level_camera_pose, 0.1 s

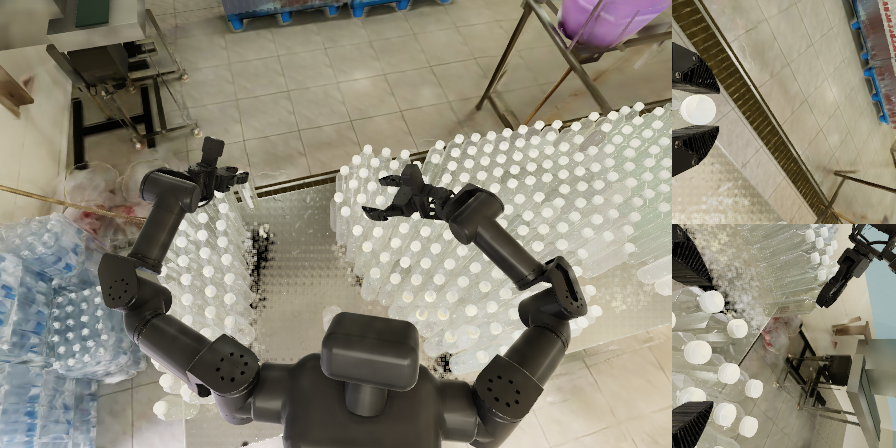R 109 926 578, -76 49 43, 50 0 87, 105. L -310 974 689, 29 70 65, 92 0 -40, 31. Camera 1196, 1 89 46, 100 -1 0
R527731394424549543550500587105 L422743422529570565592500460031

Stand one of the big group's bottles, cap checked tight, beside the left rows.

R528732395425550543550500587105 L421745422528571565592500461050
